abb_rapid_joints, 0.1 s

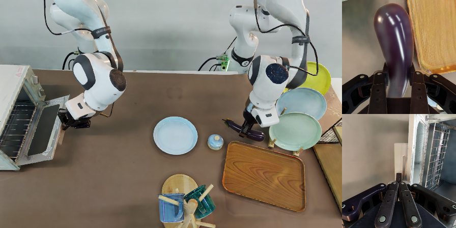R joints 9 11 7 -122 -47 112 44, 528 -401 81, 4 -66 -75, 1 -75 66, 0. L joints -17 6 1 -130 -1 136 -71, 517 306 46, -1 0 -100, 86 -51 -1, 31. Camera 1045 -51 890, -59 6 -81, 2 100 6
T_ROB_R: MoveAbsJ [9.3,10.8,7.3,-122.4,-46.6,112.2,43.7], vmax, fine, tool0;
T_ROB_R: g_MoveTo 0.0;
T_ROB_L: MoveAbsJ [-17.3,5.7,0.6,-129.7,-1.3,136.1,-71.0], vmax, fine, tool0;
T_ROB_L: g_MoveTo 31.1;

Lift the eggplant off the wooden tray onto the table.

T_ROB_R: MoveAbsJ [11.9,17.0,7.2,-118.5,-49.8,106.2,48.4], vmax, fine, tool0;
T_ROB_L: MoveAbsJ [-18.9,-0.4,0.3,-136.7,-1.1,137.5,-83.3], vmax, fine, tool0;
T_ROB_L: g_MoveTo 0.0;
